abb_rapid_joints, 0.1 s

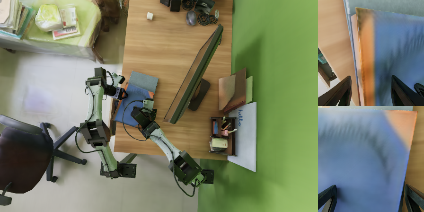R joints 48 118 77 -14 15 48, 373 110 55, 57 23 -79, -1 -96 -28, 89. L joints 12 136 115 -75 28 28, 445 238 60, 0 -49 -87, -25 -85 47, 52. Camera 255 9 1111, 13 1 -99, 7 -100 0
T_ROB_R: MoveAbsJ [47.7,117.5,76.8,-14.0,15.5,48.2], vmax, fine, tool0;
T_ROB_R: g_MoveTo 89.1;
T_ROB_L: MoveAbsJ [11.7,136.2,115.5,-75.4,28.5,27.5], vmax, fine, tool0;
T_ROB_L: g_MoveTo 52.5;

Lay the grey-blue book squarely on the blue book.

T_ROB_R: MoveAbsJ [48.4,115.4,76.7,-16.1,16.1,47.9], vmax, fine, tool0;
T_ROB_R: g_MoveTo 89.6;
T_ROB_L: MoveAbsJ [11.6,134.6,116.1,-77.1,28.4,27.1], vmax, fine, tool0;
T_ROB_L: g_MoveTo 55.8;
